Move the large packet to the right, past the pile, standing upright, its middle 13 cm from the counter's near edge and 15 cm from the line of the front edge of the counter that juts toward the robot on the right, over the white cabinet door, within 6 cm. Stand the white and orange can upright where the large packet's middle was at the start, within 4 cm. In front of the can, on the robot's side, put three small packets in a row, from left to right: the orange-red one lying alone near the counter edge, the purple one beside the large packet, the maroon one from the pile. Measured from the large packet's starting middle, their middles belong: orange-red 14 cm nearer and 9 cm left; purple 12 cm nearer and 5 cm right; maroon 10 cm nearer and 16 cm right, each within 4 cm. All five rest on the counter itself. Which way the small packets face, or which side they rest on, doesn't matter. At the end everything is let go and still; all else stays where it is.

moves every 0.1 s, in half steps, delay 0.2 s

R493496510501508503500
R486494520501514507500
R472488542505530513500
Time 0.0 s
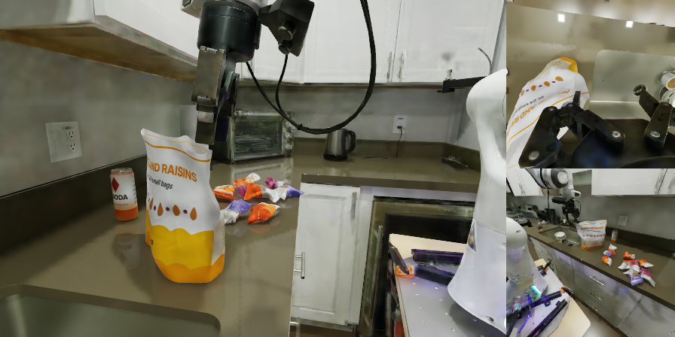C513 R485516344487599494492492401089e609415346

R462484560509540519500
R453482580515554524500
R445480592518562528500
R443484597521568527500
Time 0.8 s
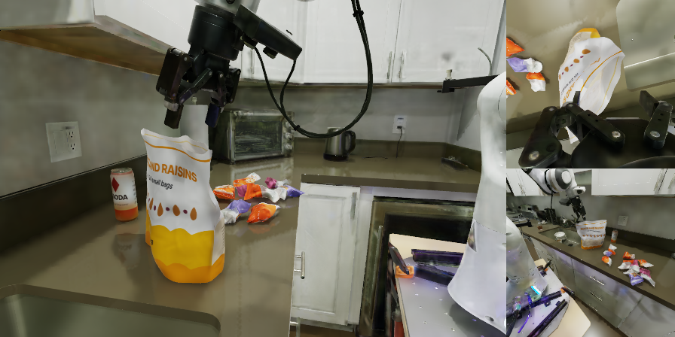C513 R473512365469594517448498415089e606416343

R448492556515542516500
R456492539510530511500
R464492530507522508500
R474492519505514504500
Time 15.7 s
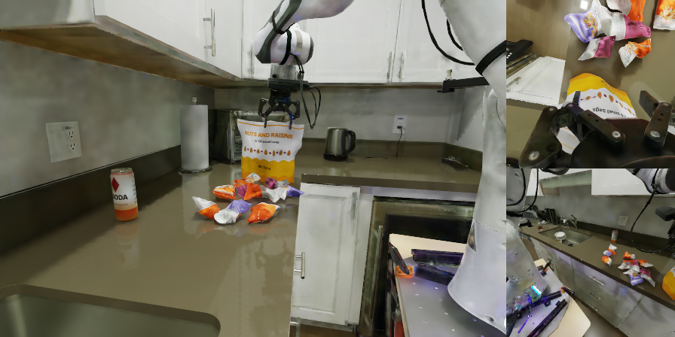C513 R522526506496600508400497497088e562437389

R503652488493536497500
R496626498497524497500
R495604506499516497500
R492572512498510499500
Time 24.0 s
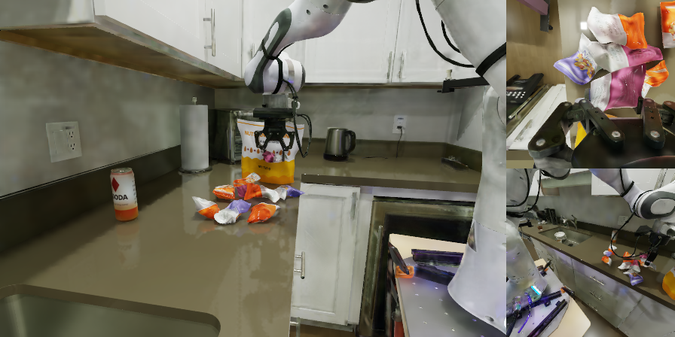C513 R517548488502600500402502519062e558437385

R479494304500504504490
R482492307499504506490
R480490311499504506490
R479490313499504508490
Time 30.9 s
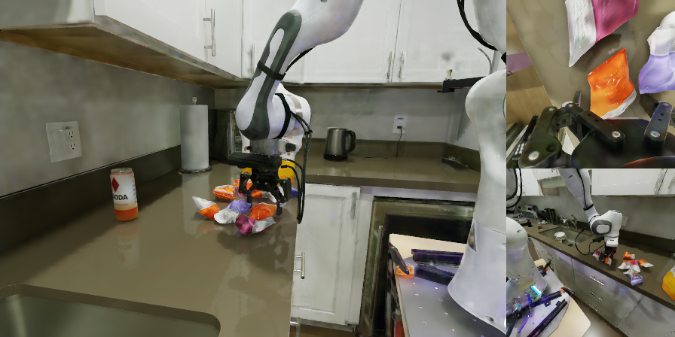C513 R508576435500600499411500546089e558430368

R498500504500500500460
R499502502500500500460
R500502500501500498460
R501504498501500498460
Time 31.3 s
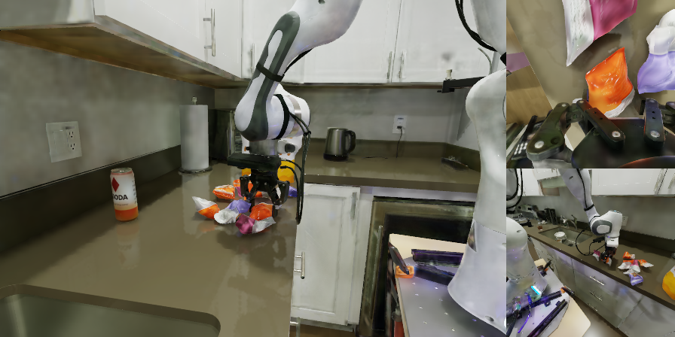C513 R507577435500600500411500546064e558430368

R501504498501500498460
R501504498501500498460
R501504498
R501504498
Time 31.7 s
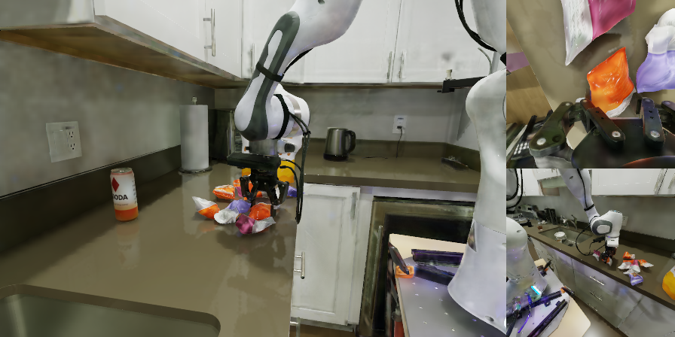C513 R507577436500600500411500546059e558430368

R501504498
R501502498
R506490496
R509478495
R515452496
R520428494
R522410490
R521398483496504505490
R521418479493504506490
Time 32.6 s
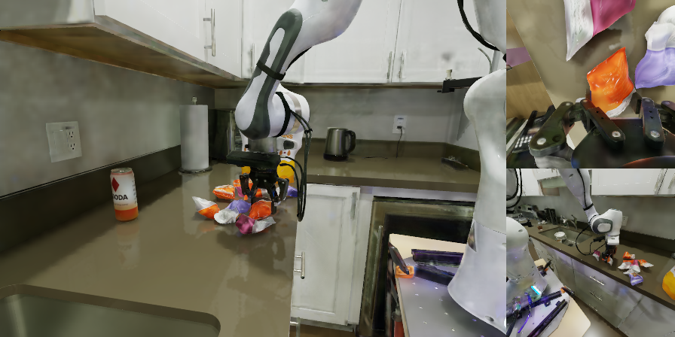C513 R508574437502600502411501545059e559429367

R520442476493504506490
R519464478494502504490
R516478479
R515482482
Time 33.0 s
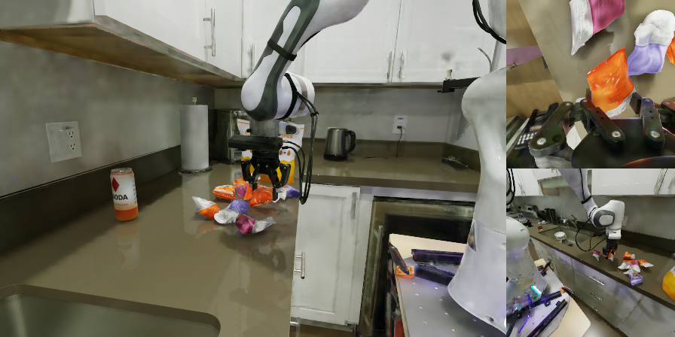C513 R508564437501600502411500545059e566425366

R512482483
R510480487
R507482490
R505488494
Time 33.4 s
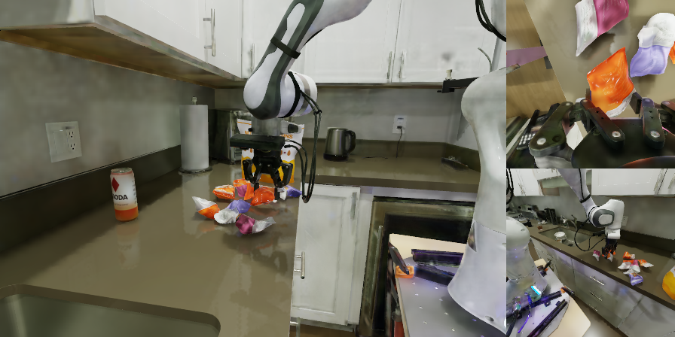C513 R510564436501600501411501545059e568424365

R502496496
hold
R498504504
R498506505
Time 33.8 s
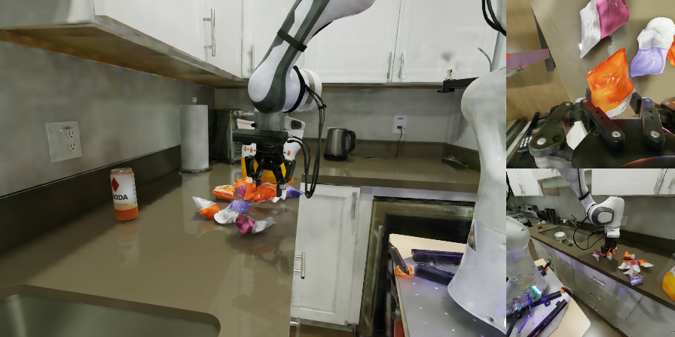C513 R511561434500600499411500546059e571422365

R498504505
R498504505
R498504505
R498504505
R498504505
R498504505
R496502505
R496500505
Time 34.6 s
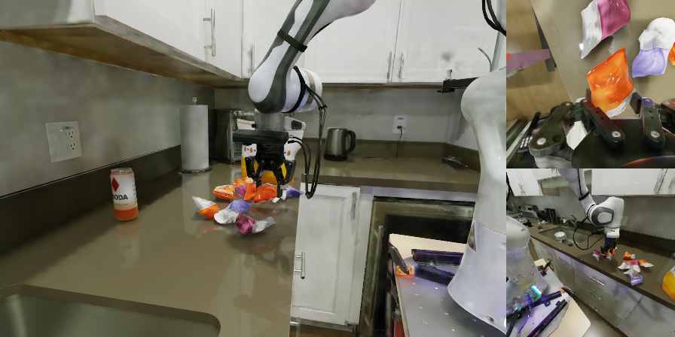C513 R511562434500600499411500546059e571422365

R494500504
R497500503
hold
hold
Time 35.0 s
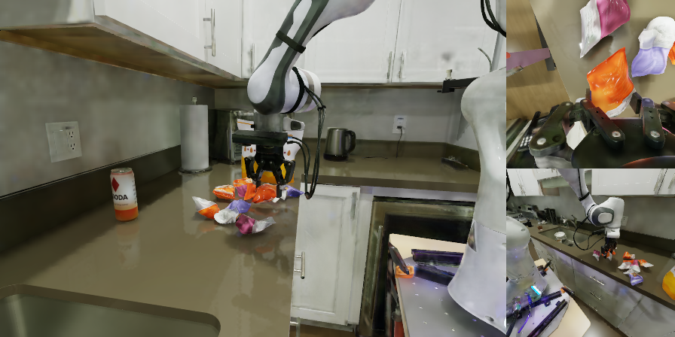C513 R510562435500600500411500546059e571423365

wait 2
R499482497
R499464497
R491456465500504500490
R487450433497508501490
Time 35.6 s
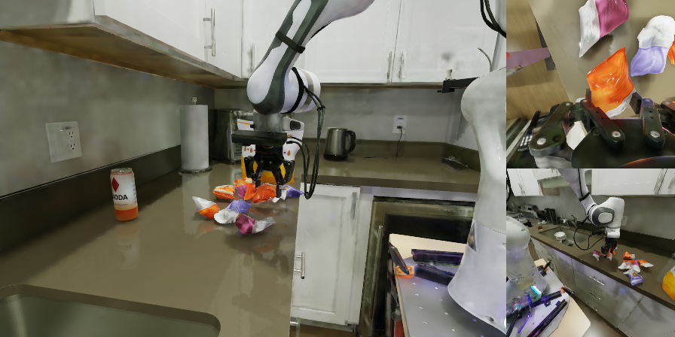C513 R510562435501600501411500546059e571422365

R480464384497512503490
R479482348494514504490
R481498324494516504490
R481506318494518504490
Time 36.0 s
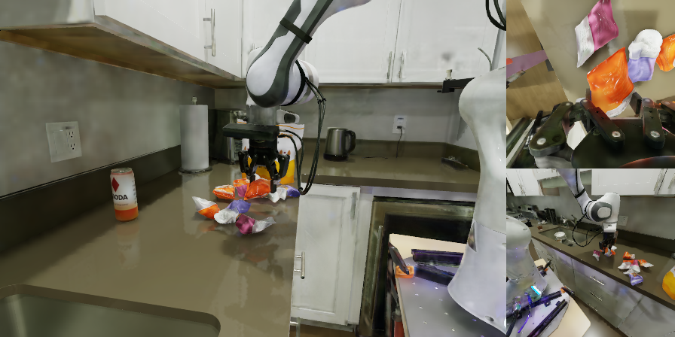C513 R506557428502600503413500550059e575421363

R480506322496518505490
R479506328498518505490
R477506332498518505490
R476506335498518504490
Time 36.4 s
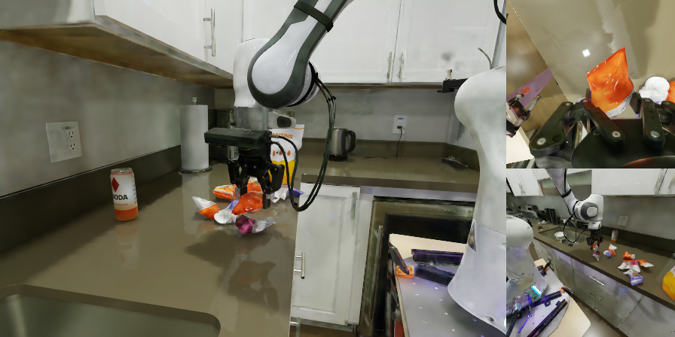C513 R500559401502600501418501557059e580419359

R477508338498518504490
R476508340498518504490
R477512351498518504490
R478516363498518504490
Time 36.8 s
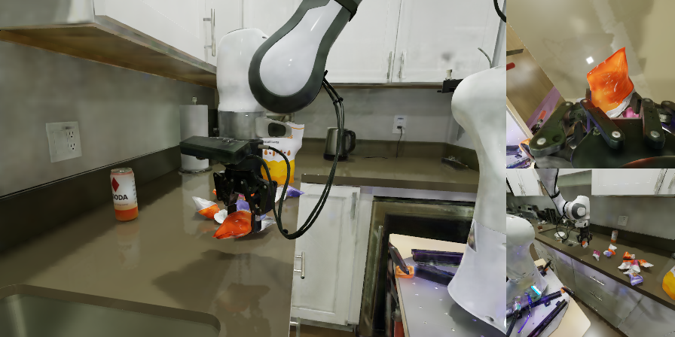C513 R495560376502600501424501565059e580418355

R482538393498516504490
R484556418497512501490
R488568453497510501490
R491572476500506500490
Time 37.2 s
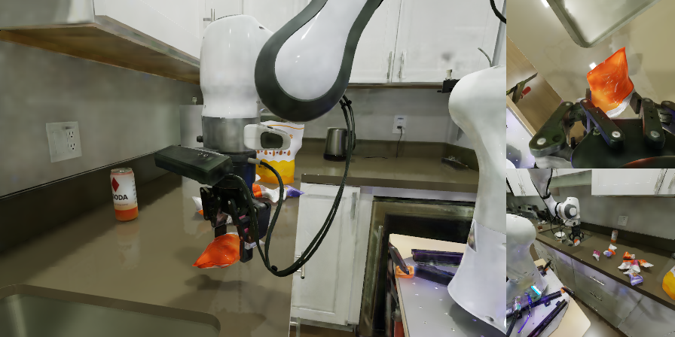C513 R491563355500600501429500570059e577419351

R491562491
R491550496
R490532498
R492520499
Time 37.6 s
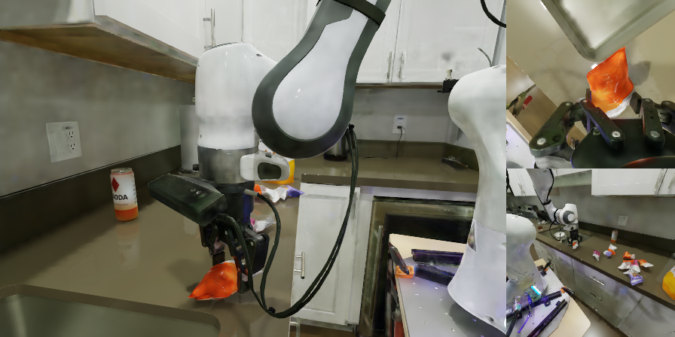C513 R491573351501600501430500572059e570422347

R492510499
R495504498
R495500498497500503529
R496500498497500503529
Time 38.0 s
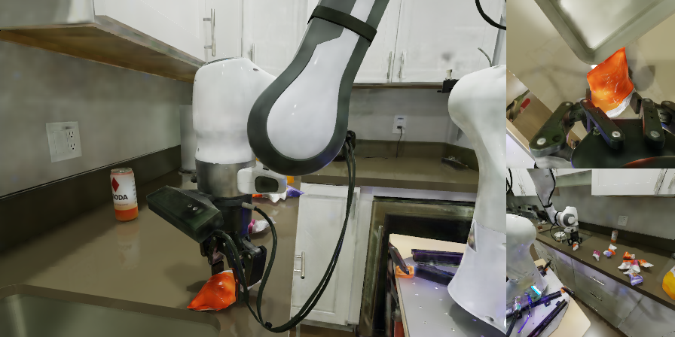C513 R490576351501600502431500573059e566424345

R496500498497500503529
R497500497497498503522
R498500499497498501513
hold
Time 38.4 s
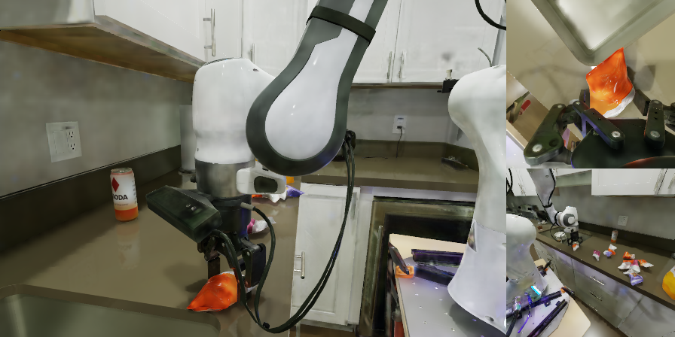C513 R490576350501600501432500573079e566424345

hold
hold
hold
hold
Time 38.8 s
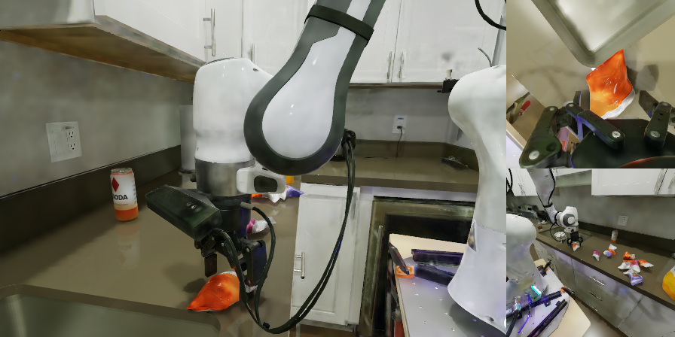C513 R490576350500600500431500573088e566424345

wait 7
R502482501
R502466501
R501432503
R502400505
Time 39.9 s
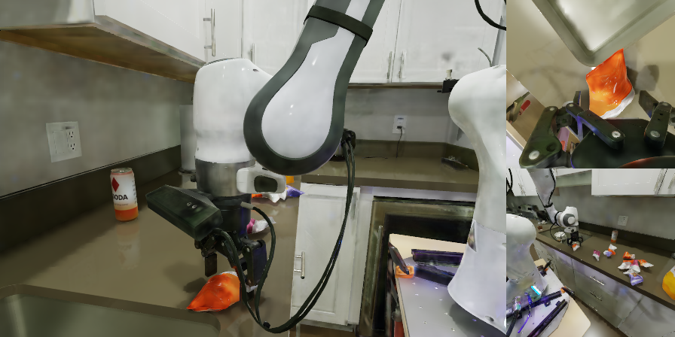C513 R490576350500600500431500572088e566424346

R506374536
R509358563
R513388607
R514422638
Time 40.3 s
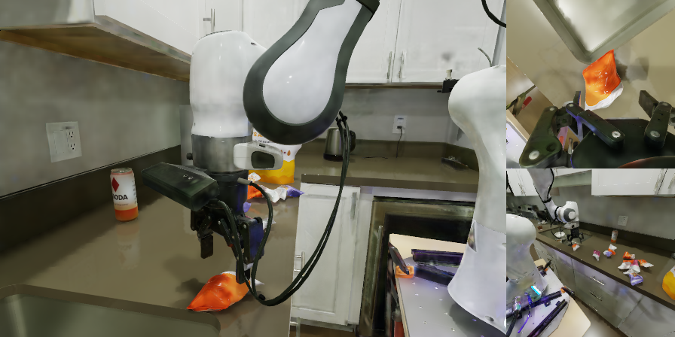C513 R488565352500600500430500571088e573421348

R517462657501502498493
R514488662502500496493
R511500661502498495493
R504504657501498494500
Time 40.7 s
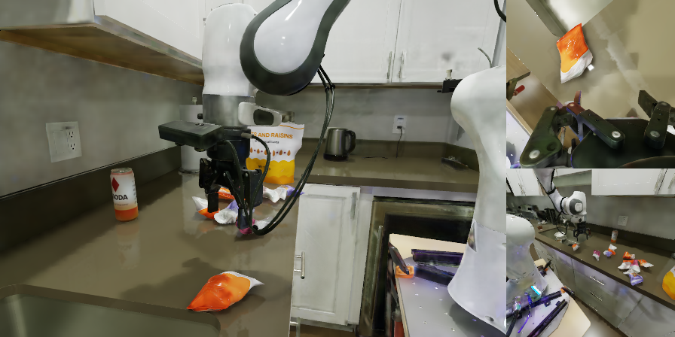C513 R488554372498600499432499573083e582418355

R498508655501498494500
R495510658501498494500
R492512659501498494495
R492512659501500494495
